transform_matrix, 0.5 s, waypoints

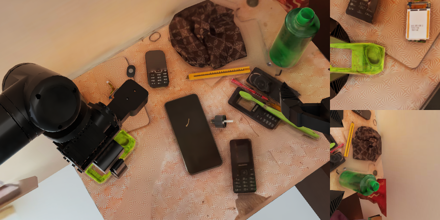R 369 -236 224, 82 9 -57, 13 -99 3, 94. L 344 134 10, 0 1 -100, -78 -63 0, 49. Camera 153 52 850, 31 -7 -95, -21 -98 0
right matrix: 0.564 0.129 0.815 0.369 0.099 -0.991 0.089 -0.236 0.820 0.031 -0.572 0.224; gripper: 0.094
left matrix: 0.631 -0.776 -0.001 0.344 -0.776 -0.631 0.006 0.134 -0.005 -0.003 -1.000 0.010; gripper: 0.049

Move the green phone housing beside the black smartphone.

left matrix: 0.802 -0.597 -0.005 0.329 -0.597 -0.802 0.001 0.113 -0.005 0.002 -1.000 0.055; gripper: 0.038
